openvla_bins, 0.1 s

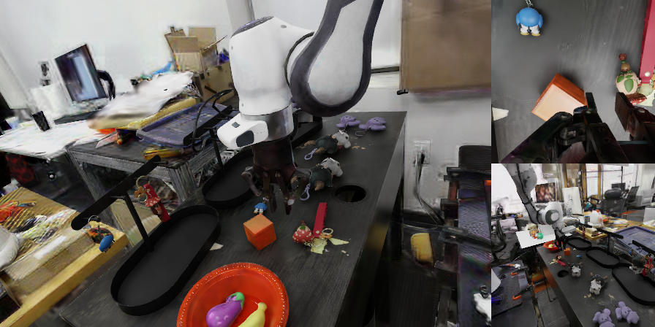R 72 89 598, 18 86 48, 92 3 -40, 27. Camera 449, -22 -86 -46

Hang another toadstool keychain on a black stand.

130 128 129 127 126 126 78
